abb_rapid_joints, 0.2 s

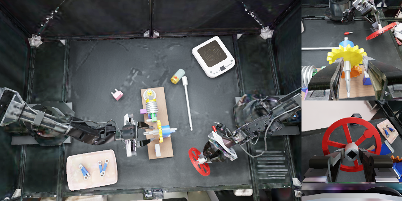R joints 34 -20 70 7 -19 140, -182 -190 116, -46 72 -52, 52 69 51, 26. L joints -20 -5 43 -55 -26 43, -81 18 197, 5 -93 -36, -100 -7 3, 30. Camera -158 24 1053, 23 -1 -97, -4 -100 0
T_ROB_R: MoveAbsJ [34.3,-20.3,70.1,7.3,-19.1,140.1], vmax, fine, tool0;
T_ROB_R: g_MoveTo 25.9;
T_ROB_L: MoveAbsJ [-19.6,-4.8,42.6,-54.6,-26.5,43.1], vmax, fine, tool0;
T_ROB_L: g_MoveTo 30.0;

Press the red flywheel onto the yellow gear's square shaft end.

T_ROB_R: MoveAbsJ [30.2,-17.8,72.8,7.9,-30.7,138.6], vmax, fine, tool0;
T_ROB_R: g_MoveTo 0.0;
T_ROB_L: MoveAbsJ [-18.3,-0.9,43.7,-53.3,-26.6,41.7], vmax, fine, tool0;
T_ROB_L: g_MoveTo 29.6;
